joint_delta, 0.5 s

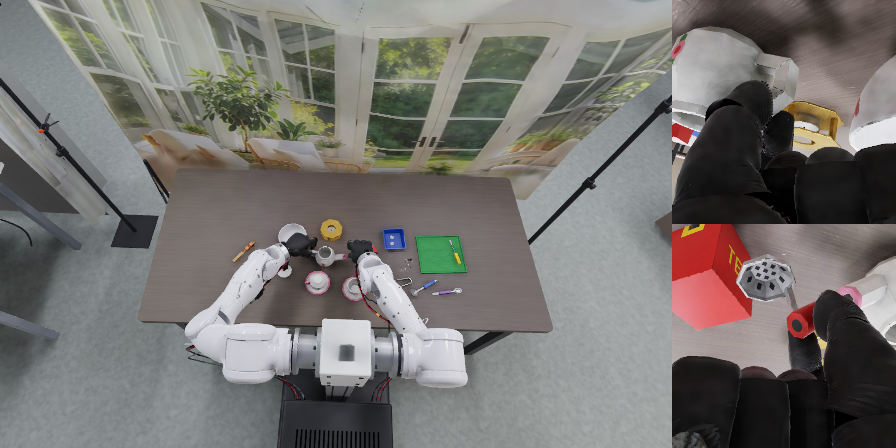R joints -88 -75 57 -104 -77 18 36, 449 -38 96, 10 60 -80, -97 22 4, 9, tips 17 -130 191, 17 -155 186, -3 -123 118, 10 -123 107, 24 -121 99. L joints 72 -51 -47 -77 40 -20 -1, 478 117 59, -10 -69 -72, 99 -14 0, 8, tips -13 131 192, -16 148 189, -28 122 116, -12 121 111, 6 120 103. Camera -155 36 1408, 49 -1 -87, 2 -100 2

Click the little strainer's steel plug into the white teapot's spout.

R506489492516494502491491t500500500i500500500 L500500500500500500500492t500500500i500500500
